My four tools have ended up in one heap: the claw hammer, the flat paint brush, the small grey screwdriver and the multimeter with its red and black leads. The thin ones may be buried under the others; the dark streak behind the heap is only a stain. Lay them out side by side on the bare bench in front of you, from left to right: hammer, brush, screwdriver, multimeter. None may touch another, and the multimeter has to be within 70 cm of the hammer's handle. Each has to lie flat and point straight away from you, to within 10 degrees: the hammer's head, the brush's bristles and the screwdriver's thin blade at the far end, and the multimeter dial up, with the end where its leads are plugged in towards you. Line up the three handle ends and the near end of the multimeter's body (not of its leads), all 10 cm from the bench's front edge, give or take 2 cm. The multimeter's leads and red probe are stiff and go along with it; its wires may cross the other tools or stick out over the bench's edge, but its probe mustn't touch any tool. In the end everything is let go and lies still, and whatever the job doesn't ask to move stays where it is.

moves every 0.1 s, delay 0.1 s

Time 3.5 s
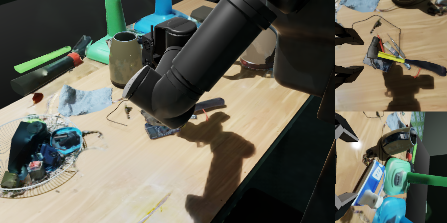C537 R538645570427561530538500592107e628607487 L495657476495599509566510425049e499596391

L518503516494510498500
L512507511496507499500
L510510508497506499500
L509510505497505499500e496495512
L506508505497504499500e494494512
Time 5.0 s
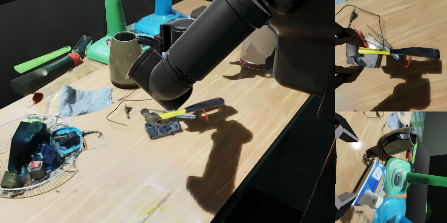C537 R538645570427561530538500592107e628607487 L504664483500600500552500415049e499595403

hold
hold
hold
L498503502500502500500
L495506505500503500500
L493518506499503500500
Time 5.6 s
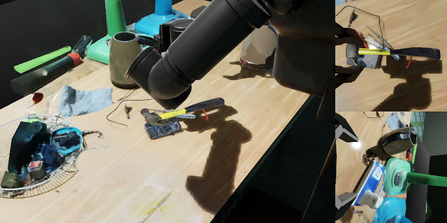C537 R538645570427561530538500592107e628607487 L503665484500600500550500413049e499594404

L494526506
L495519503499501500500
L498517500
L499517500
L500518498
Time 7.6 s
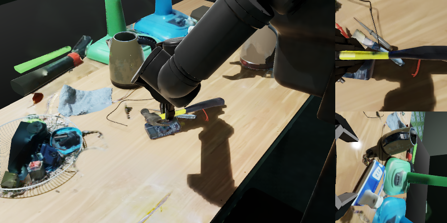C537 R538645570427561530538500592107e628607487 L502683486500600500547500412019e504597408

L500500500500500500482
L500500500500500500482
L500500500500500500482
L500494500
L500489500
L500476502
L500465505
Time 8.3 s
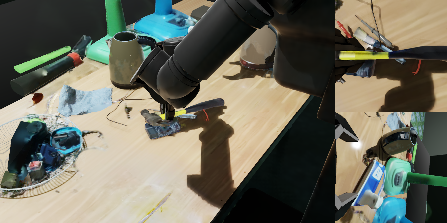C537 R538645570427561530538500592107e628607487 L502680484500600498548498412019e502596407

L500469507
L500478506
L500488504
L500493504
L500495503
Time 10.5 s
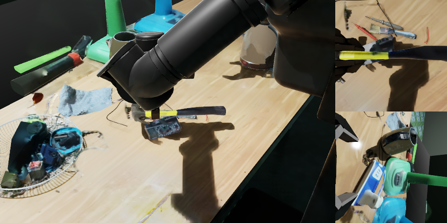C537 R538645570427561530538500592107e628607487 L490671471503600499506499400019e487586392

L474503471499517499490
L474504471499517498490
L474504471498517498490
L473503471498517499490
L474502472499518499490
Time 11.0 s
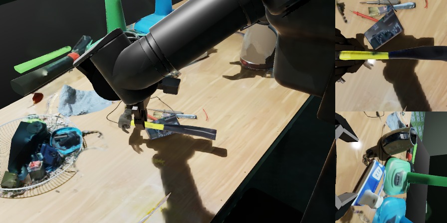C537 R538645570427561530538500592107e628607487 L479672458506600497472499404019e481578387

L474503471499517498490
L473503471499517498490
L475508473499515499490
L478512475499513499490e498498507
L487519483499508499490
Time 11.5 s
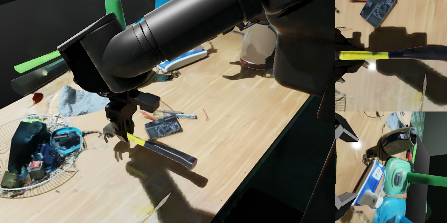C537 R538645570427561530538500592107e628607487 L469675446507600495443500418019e478573389

L493521492
L498520495499500499490
L499517493
L498514493499500499490
L499509494
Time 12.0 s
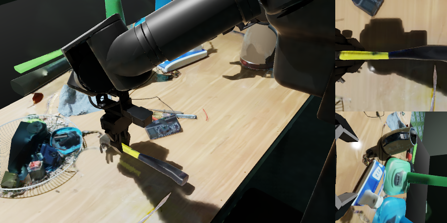C537 R538645570427561530538500592107e628607487 L467683445508600496440501420019e480575394

L499507494
L500508495
L500510495
L499510495
L499509495
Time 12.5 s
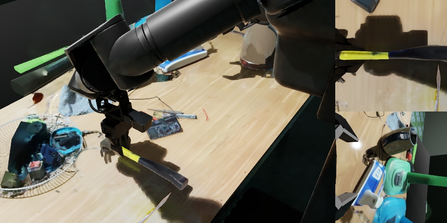C537 R538645570427561530538500592107e628607487 L467686445508600496440501420019e480577396

L499507495
L499504495
L499502495
L499502495
L499502495
L499502495
L499502495
L499502496
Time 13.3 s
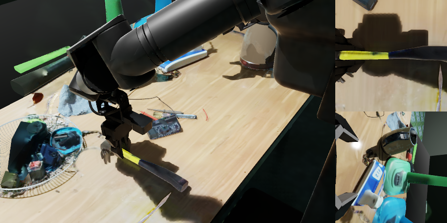C537 R538645570427561530538500592107e628607487 L467688445508600495441501420019e481577397

L499501497
hold
hold
hold
hold
L500500500500500500540
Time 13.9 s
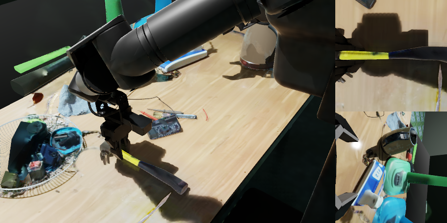C537 R538645570427561530538500592107e628607487 L466688444508600495441501419019e481577396

L500500500500500500540
L499492501500500500540
L499485501500500500537
L502473508501499500524
L506466512501497500513
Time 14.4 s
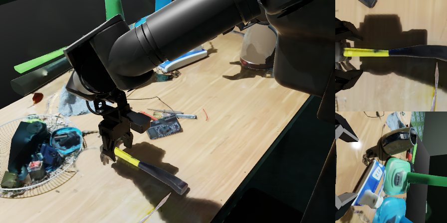C537 R538645570427561530538500592107e628607487 L466683443508599493442499418076e480576393

L513473519502491501500
L520483523501487502500
L529492524501485501500
L530495526501484501500
L531497525501483501500
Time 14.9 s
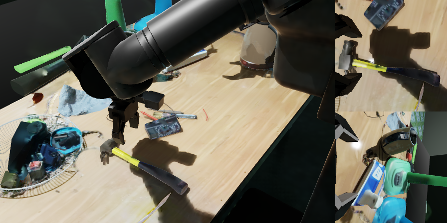C537 R538645570427561530538500592107e628607487 L473675452505600494465496406079e481577387

L532496526502483501500
L532496526502483501500
L532496526502483501500
L533495527502483501500
L532495526501483501500e520522508
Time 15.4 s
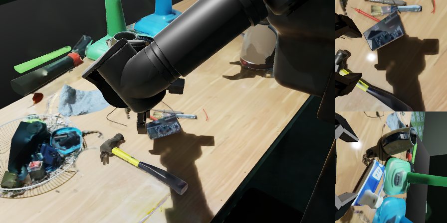C537 R538645570427561530538500592107e628607487 L486674463502600496498496400079e487585387

L532495526502483500500e522523511
L532495526503483500500
L529495525502484501500
L527495523502486500500
L521496517502490500500
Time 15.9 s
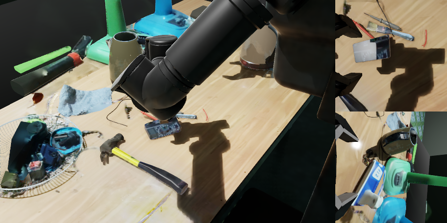C537 R538645570427561530538500592107e628607487 L499672475500600498529498404079e496594393

L515501513501492500500
L513504511501494500500
L510506508501495500500
L507506506501495500500
L505504505500497500500
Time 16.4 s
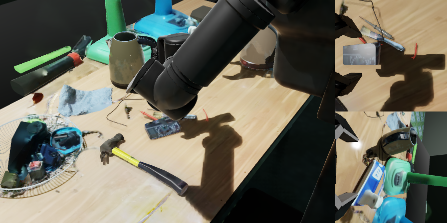C537 R538645570427561530538500592107e628607487 L504674479500600500539500408079e501597398

L503504503
L502505502500499500500
L502507502
L502507502
L502505501
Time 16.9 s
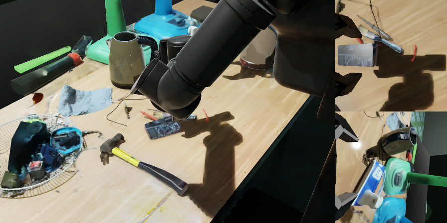C537 R538645570427561530538500592107e628607487 L505677480500600499541499409079e503598400

L502502501
L502500501
L502500501
L502500501
L502500501
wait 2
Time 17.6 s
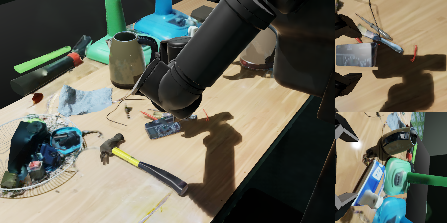C537 R538645570427561530538500592107e628607487 L505677480500600499541499409079e504599400

hold
L500505500501499500500
L500511500
L500517499
L499517499
L499515499
L499512499
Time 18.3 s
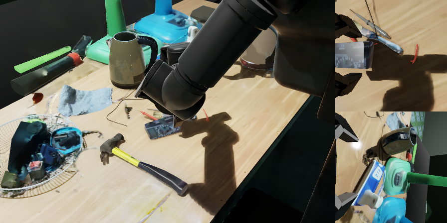C537 R538645570427561530538500592107e628607487 L506684480500600501541500409079e506600401

L500509499
L500506499
L499506499500499501500
L499507499
L499508499
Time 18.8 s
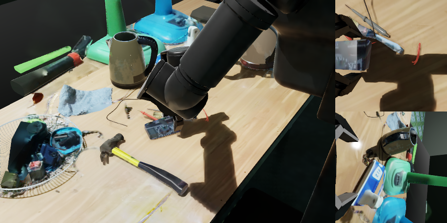C537 R538645570427561530538500592107e628607487 L506688480500600501542501409079e507600402

L499508499
L499505499
L499502499
hold
hold
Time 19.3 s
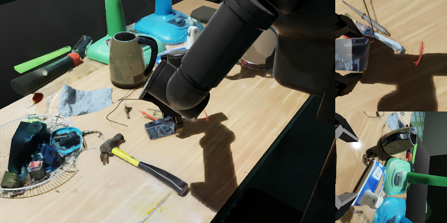C537 R538645570427561530538500592107e628607487 L506690480499600501542501409079e508601403

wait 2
L500500500500500500460
L500500500500500500460
L500500500500500500460
L500500500500500500460
L500500500500500500460
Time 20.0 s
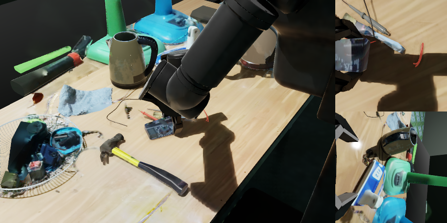C537 R538645570427561530538500592107e628607487 L506690480499600501542501409070e508600402

L500492500
L500483500
L500467502
L500455504
L500461505
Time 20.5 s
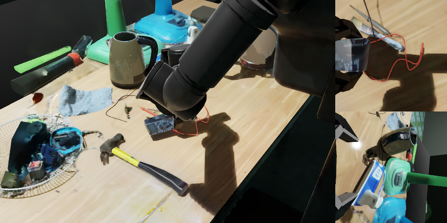C537 R538645570427561530538500592107e628607487 L506679479500600499543499410070e505599400

L500472504
L500486502
L500493503
L500497502
L500497502
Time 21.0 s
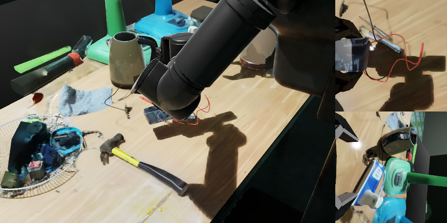C537 R538645570427561530538500592107e628607487 L506673480500600500542500409070e503598399

L500497502
L501497502
L500498501
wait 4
R498499495501498500476 L500497501502500498490
R496498490502495501476 L500494501504500496490
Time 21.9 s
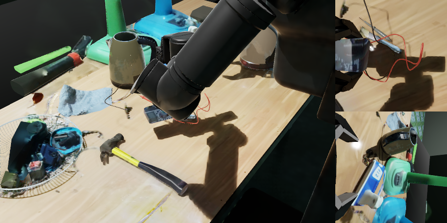C537 R537645570427561530538499593102e630606488 L506672480500600501542501409070e502598397

R492495480503489502481e521493508 L500488502509501493490
R489494473504486502494e527491511 L501484503512502490490
R489495469506484501500 L499481503514502489490
R486495465506483502500 L499480503515502488490
R486494466506483502500 L499479502515502488490
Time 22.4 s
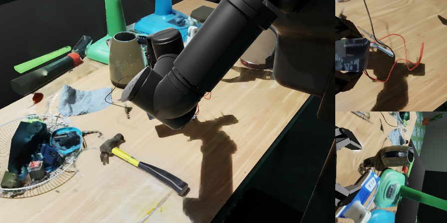C537 R531642557419556516514492599083e638603491 L506664482518596522540513409070e499596387

R487494467507483502500e516492512 L499479503515501488490
R487494467507482503500e514492513 L499479503515501488490
R487495467506482502500 L499480503515502489490
R488496469506483502500 L498480503514502489490
R487495470506484503500 L497482502514501488490
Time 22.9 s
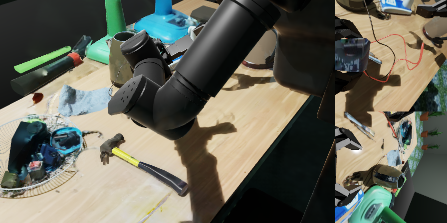C537 R524638541414551496484480597083e643600495 L507651485539580546541529413070e498593377

R487495471506484504500 L495483502514501488490
R486494471506483505500 L495484501514501488490
R487495472506483505500 L495483502514500488490
R487495473506483505500 L496483502514500489490
R487495474505484505500 L496483503514501489490
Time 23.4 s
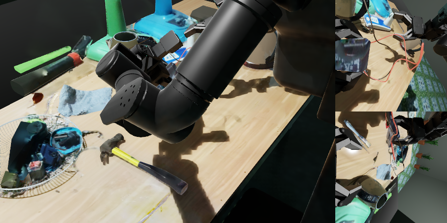C537 R518635525414544475459468585083e641600501 L506640487555555563545543422070e498593375

R487495474505484506500 L497482504514501488490
R487495474505484507500 L496482505514500488490
R487495475505484507500 L496481505515500488490
R488495477504485507500 L496482505514500489490
R489495481503487507500 L496485504512500490490
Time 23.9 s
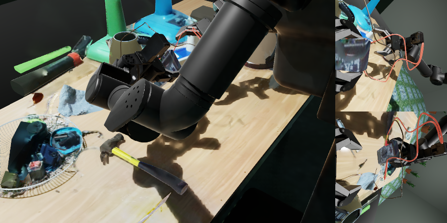C537 R512632512419537455442455568083e635600506 L506629489566524572553552434070e500596380

R491497486502491505500 L496489503509500493490e508508517
R492498488502493505500 L497492503507500494490
R494498489502493505500 L497492503507499494490
R495499491501494504500 L498495502505499495490
R495498493501496503500 L497495502504499496490
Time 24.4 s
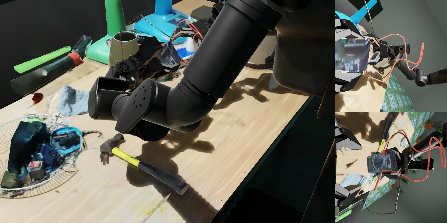C537 R508630506423531445438447558083e628601509 L506623490568507573558555441070e503599387

R496498493500496502500 L498495502504500496490
R497499495500497501500 L498497501503500497490
R497499496501497502500 L499498501503499498490
R497499494501496503500 L499497501504499497490
R497499495500497502500 L499497501503500497490
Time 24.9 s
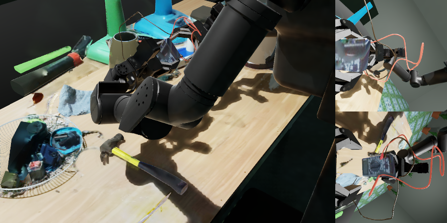C537 R507629503425528440436444553083e625601510 L505621491568499573561557445070e504599390

R498500498
hold
hold
hold
hold
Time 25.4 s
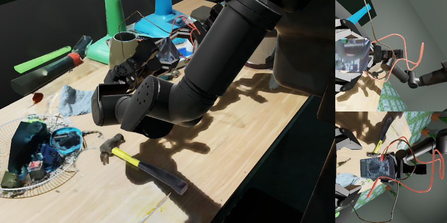C537 R507629503425528439436444553083e623601510 L505620491568497573561557445070e504600392

hold
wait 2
R494502495500499501500
R488504491
R482505487
R482505488
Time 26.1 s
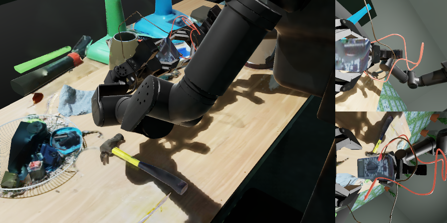C537 R503631499426527439436443552083e620602509 L505620491568497573561556445070e504600392

R484505489
R488504492500500501500
R490503493
R494503496
R495502496
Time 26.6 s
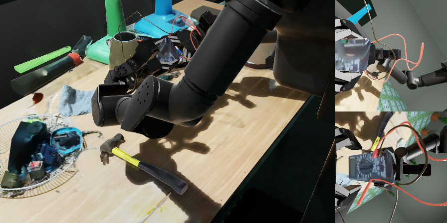C537 R497633495426526438436443552083e615603507 L505620491568497573561556445070e504600392

R495502496
R494502496
R494502497
R494502496e495498505
R495502497e497497506
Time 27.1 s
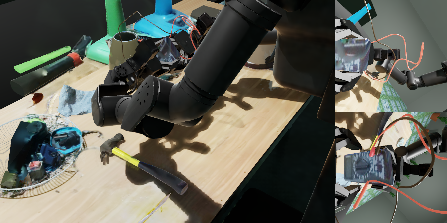C537 R494633492426526438437443552083e613604507 L505620491568497573561556445070e504600392

R499502500
hold
hold
hold
hold
R500500501500500500460
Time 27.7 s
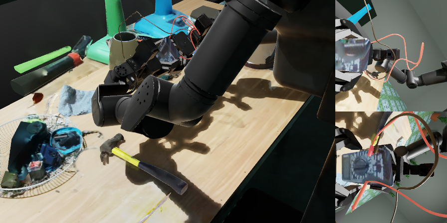C537 R494634492426526438437443552083e612603508 L505620491568497573561556445070e504600392

R500500500500500500460
R500500500500500500460
R500500500500500500460
R500500500500500500460
R500500500500500500460
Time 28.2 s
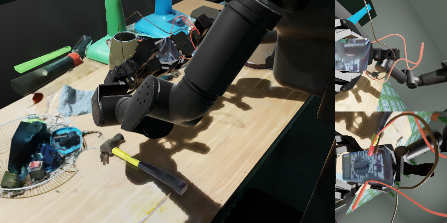C537 R494634492426526438437443552066e612603508 L505620491568497573562556445070e504600392

hold
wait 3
L500500500500500500517
L499500500500500500517
L499500500500500500515
L499501499500500500505
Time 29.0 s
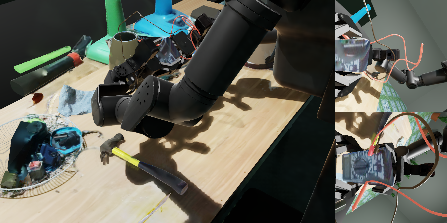C537 R494634492426526438436443552066e612603508 L505620491568497573562557445085e504599392

L495501494
L490501489
R505502502502499499490 L482502481
R509504504505498499490 L476503475
R509503503504498499490 L480503480
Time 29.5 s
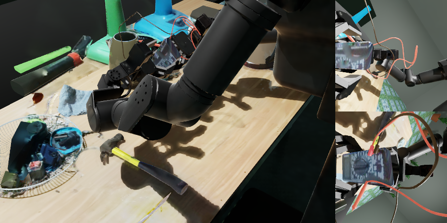C537 R495635493427529438435442549066e614603509 L499620484568496573562557445086e503598390

R517506505508497499490 L487506487496499504500
R527511510513496498490 L490509488495499507500
R522509509510497498490 L493505491497500505500
R522508508510496498490 L501507498496501506500
R528510509513494498490 L507512502493501510500
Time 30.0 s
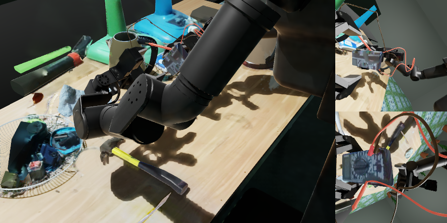C537 R505640497432542440431437535066e621600513 L495625479568508573557557441086e500596385

R525510510511495498490 L505508501494500509500
R525509509511495498490 L507508502494501509500
R529511510514494498490 L510513505493501511500
R525510510511495498490 L508509505495501509500
R524509509511495498490 L508509504494501509500
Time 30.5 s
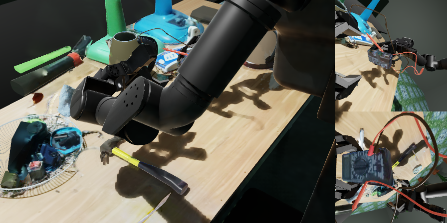C537 R519646503439558446426435514066e630595518 L498632481565529570546558433086e499595380

R528511511513494498490 L510512505492501511500
R524508509510495498490 L510508504494501509500
R524509509511495498490 L510509504494501509500e504502495
R528511511514493498490 L511513505492502511500e505503497
R524509509510494498490e513487510 L510508505494502508500
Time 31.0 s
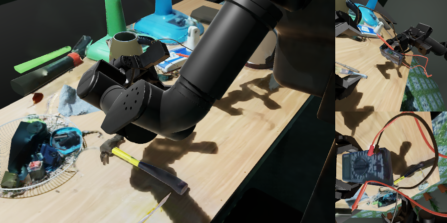C537 R532652509447572455423437491066e637590522 L502640483558551563535555424086e499594376

R523508509510494498490 L510508506494501508500
R528512511513493497490 L511513506492502511500
R523509508510494497490 L511509504494502509500
R523509508510494497490 L511508505494502508500
R528511511513492497490 L512513505491503511500
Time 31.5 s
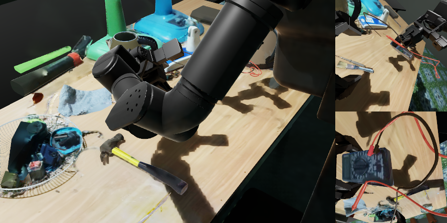C537 R544657514455582464422444471066e644584526 L505646485550567555525550417086e500596377

R524509509510494498490 L512508506494503508500
R523508508510494497490 L511507507494502508500
R528511511513493496490 L510513506491502511500
R522509509510494497490 L512507507494503508500
R522509508510494497490 L511508506494503508500
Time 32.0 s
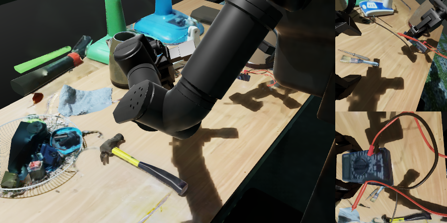C537 R557663520463590478424457452066e650578528 L511653487540581542514540410086e502597382

R527511511513492497490 L510513506491502511500
R523508508509494497490 L512508507494502508500
R523508507509494496490 L512507507494503508500
R527511512513493496490 L509512506491503510500
R522509507509494497490 L511509506494503507500
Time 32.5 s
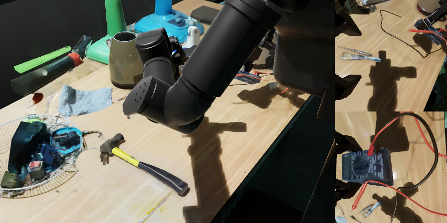C537 R570668527471596495429475434066e654572529 L515659490525593527504527404086e504599390

R523509506509494496490 L509512504492502508500
R527511512513492495490 L508516504489502511500
R523510507509494496490 L510511506493502507500
R521513505508495496490 L508513504492502507500
R522518508511494496490 L507517504490502510500
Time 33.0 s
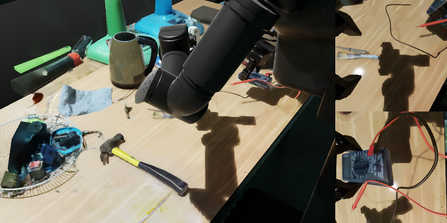C537 R580673532476597509435491424066e657568529 L518666492512598514498514401086e507601399

R518515504507496496490 L509512505493502507500
R510517500502499498490 L505511502495501504500
R505520502502499499490 L501512501496501504500
R504520501 L503512501496501504500
R502516501 L502510501497500503500e497496511
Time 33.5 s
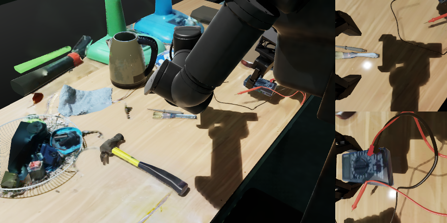C537 R585683534480597515438499421066e657572526 L522672493503600504495504400086e510601408

R501513502501500500490 L501508501497500502500e495495510
R501508501 L499505500
R500506500 L500505500
R499506501 L500506500
R499508500 L500506500
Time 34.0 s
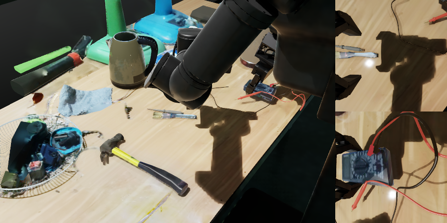C537 R586687534480597516439500421066e656575525 L522675494501600502494502400086e510600410

R499508500 L500506499499500501500
R500507500 L501506499
R499505501 L500505500e496496504
R499503501 L499503500e494496503
L497501499
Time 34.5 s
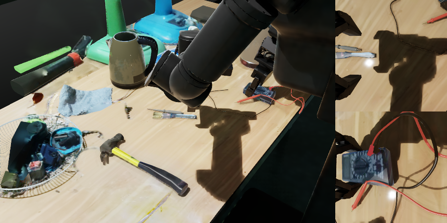C537 R586690534480597516439500421066e655577524 L522677494500600501494501400086e510599411

L499501499
hold
hold
hold
R500500500500500500516 L499506500500500500460
R500499500500500500516 L499512500500500500460
